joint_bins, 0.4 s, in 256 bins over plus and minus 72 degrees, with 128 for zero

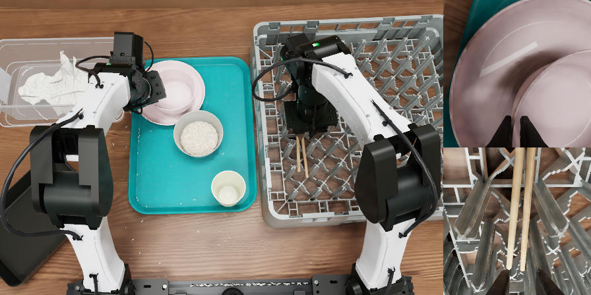R joints 18 118 97 -82 0 17, 334 -156 112, -20 -8 -98, 3 -100 8, 20. L joints -4 119 84 -35 3 -21, 467 208 58, 33 -7 -94, 27 -95 17, 6. Camera 30 33 914, 33 0 -95, -2 -100 -1

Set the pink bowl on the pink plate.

128 128 127 129 128 128 52 125 129 124 131 121 113 0
